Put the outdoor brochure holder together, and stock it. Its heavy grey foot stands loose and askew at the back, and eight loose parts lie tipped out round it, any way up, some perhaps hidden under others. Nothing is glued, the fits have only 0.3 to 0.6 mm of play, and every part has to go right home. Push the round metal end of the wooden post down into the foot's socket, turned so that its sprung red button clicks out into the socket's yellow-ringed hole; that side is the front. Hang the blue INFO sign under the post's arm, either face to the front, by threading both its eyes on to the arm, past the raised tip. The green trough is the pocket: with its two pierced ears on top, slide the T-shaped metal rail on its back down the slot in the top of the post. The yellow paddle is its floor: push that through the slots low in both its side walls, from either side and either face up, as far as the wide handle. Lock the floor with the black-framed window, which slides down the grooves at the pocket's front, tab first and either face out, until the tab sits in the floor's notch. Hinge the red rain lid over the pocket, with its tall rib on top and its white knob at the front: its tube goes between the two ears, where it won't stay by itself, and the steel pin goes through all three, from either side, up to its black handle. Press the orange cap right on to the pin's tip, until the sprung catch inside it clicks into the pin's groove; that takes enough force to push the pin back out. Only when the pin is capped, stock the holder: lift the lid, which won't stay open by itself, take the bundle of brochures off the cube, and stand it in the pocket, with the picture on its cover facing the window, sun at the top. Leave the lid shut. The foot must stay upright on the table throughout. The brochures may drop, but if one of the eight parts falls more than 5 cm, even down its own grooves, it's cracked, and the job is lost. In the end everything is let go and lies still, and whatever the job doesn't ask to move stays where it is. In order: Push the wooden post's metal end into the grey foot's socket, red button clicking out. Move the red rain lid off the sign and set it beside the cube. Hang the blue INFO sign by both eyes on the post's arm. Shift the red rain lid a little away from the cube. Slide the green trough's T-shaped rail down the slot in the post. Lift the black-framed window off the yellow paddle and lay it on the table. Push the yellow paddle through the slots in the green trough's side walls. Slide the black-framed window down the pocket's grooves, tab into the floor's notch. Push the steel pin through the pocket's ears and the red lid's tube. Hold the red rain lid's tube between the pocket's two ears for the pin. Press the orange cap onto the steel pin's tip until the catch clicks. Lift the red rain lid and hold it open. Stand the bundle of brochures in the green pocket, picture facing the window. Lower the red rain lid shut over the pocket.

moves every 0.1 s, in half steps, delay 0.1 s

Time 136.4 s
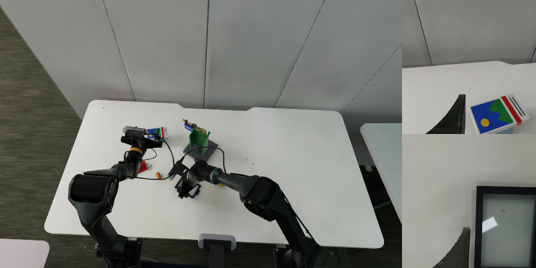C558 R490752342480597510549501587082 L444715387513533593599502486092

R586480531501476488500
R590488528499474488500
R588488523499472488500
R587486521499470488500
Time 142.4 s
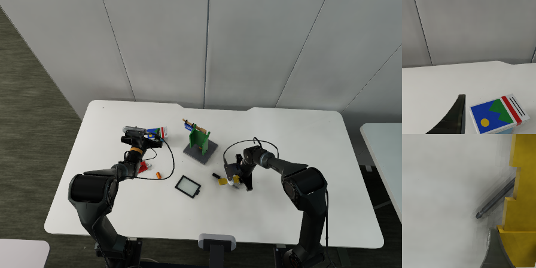C558 R547753347494600495479504598036 L444715387513533593599502486092

R500496502
hold
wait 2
R504500508500508500490
R507500516500516498490
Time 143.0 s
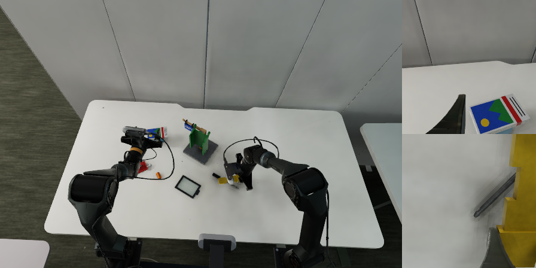C558 R547752348493600495480503598036 L444715387513533593599502486092

R512500527500528496490
R516504533498538494490
R520508537496544494490
R524512537496548494490
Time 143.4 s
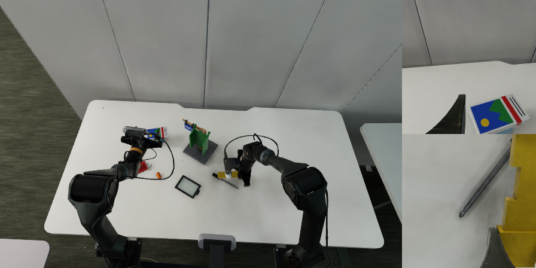C558 R547750353494600498495502600036 L444715387513533593599502486092

R526512536496548494490
R528512536496548494490
R528512536497548492490
R528510534497548492490
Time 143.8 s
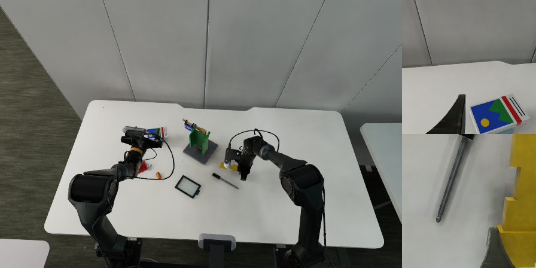C558 R550750359497600498521503598036 L444715387513533593599502486092

R528514532498546494490
R530518532498546494490
R523530521498532496490
R517536511498518496490
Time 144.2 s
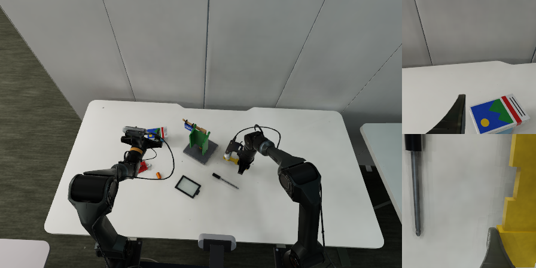C558 R554751365500600499545501589036 L444715387513533593599502486092

R510536505498508498490
R508532505
R506530508502506500490
R507526510
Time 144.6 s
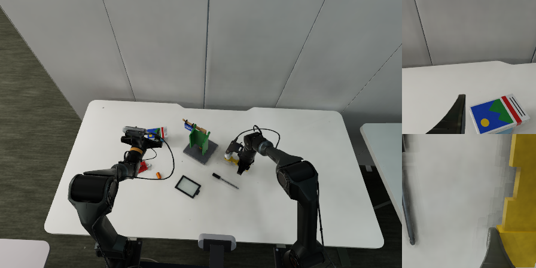C558 R555755365501600497549502587036 L444715387513533593599502486092

R506526508
R508528503
R508526503
R508522501
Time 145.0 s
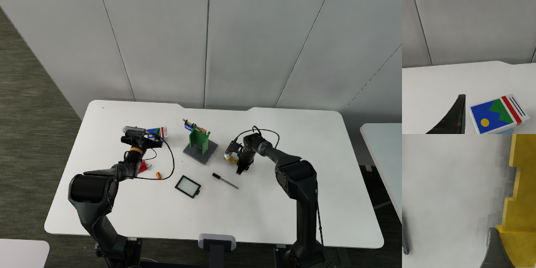C558 R555757366501600498550501586036 L444715387513533593599502486092

R508518499
R508516499
R508516499
R508516499
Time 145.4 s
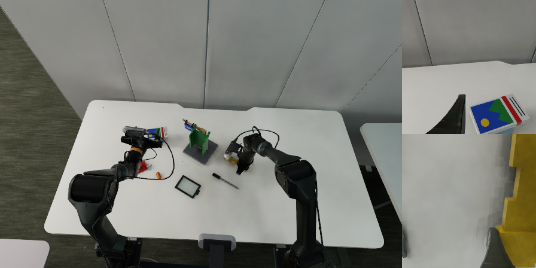C558 R555758366501600498550501586036 L444715387513533593599502486092

R508512499
R506508498
R502504498
hold
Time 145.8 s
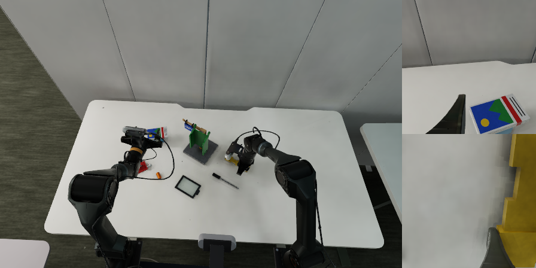C558 R556759366501600498551501586036 L444715387513533593599502486092

hold
hold
R500500500500500500514
R500500500500500500514
R500500500500500500511
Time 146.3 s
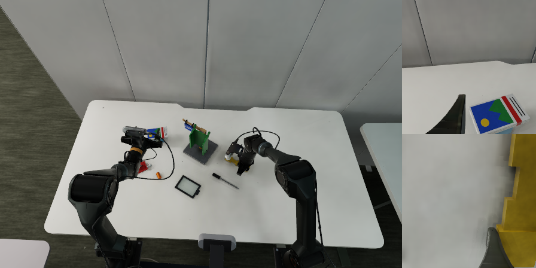C558 R556760366501600498551501586042 L444715387513533593599502486092

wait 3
R500488500
R500476500
R508454507502502498500
R517432517508502497500
R536440538518506495500
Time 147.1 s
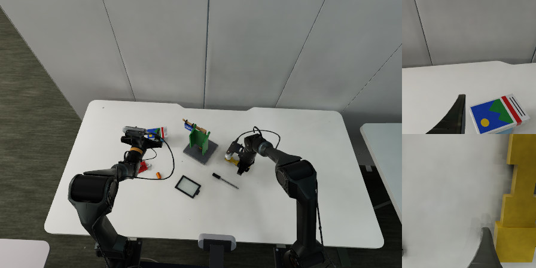C558 R557757366502600498551501586048 L444715387513533593599502486092

R554460555528508492500
R556480557528508492500
R558488558532508492500
R562488560534508492500
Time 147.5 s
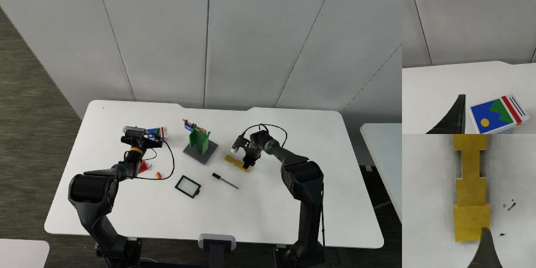C558 R563752372506600508554490584048 L444715387513533593599502486092

R556488557532506494500
R558482560536504496510
R560480562538504498510
R549480553534502498505
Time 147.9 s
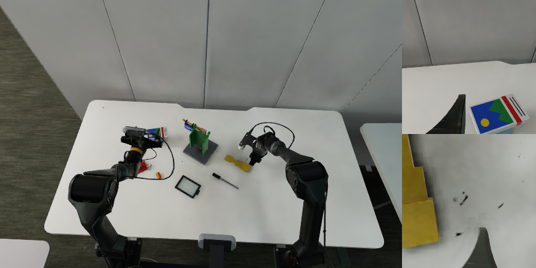C558 R573753380511597524556475579053 L444715387513533593599502486092

R549476553538500502500
R550472555542496505500
R543470551545492513500
R535470544545488517500
